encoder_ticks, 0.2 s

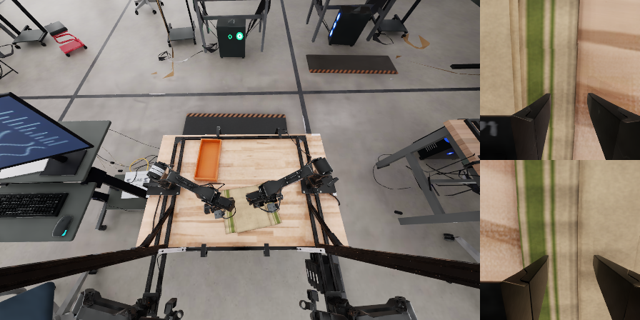R joints 19 107 71 -54 -7 -88, -120 -156 46, -12 -6 -99, -28 96 -2, 40. L joints -22 108 66 -34 7 58, -159 110 32, -20 -19 -96, -18 97 -16, 32. Camera -288 -9 1029, 42 1 -91, -1 -100 -2
2260,3270,2852,1430,1964,1041,40,1800,3271,2802,1667,2124,2706,32

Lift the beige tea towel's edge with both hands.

2260,3270,2852,1430,1964,1041,39,1798,3284,2808,1668,2126,2708,27
